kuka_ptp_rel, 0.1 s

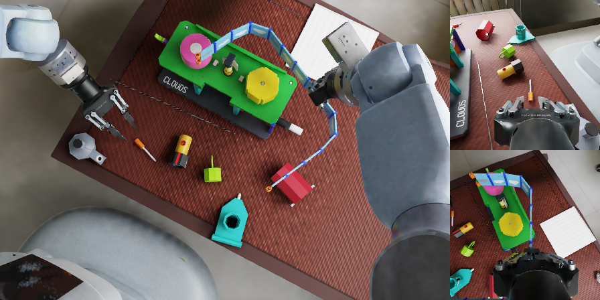R joints 61 63 -127 80 91 -20 -35, 572 -198 213, 13 27 -95, 89 -45 -1, 3. L joints -19 -42 96 -83 -40 -20 43, 351 113 41, -23 -67 -71, -94 34 -1, 32. Camera 266 -169 1118, 13 7 -99, 45 -89 0

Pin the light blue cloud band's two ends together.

R: PTP_REL {A1 -0.84, A2 1.52, A3 0.51, A4 -1.43, A5 -1.26, A6 1.15, A7 -1.66}
R: GRIP(0.0)
L: GRIP(31.1)
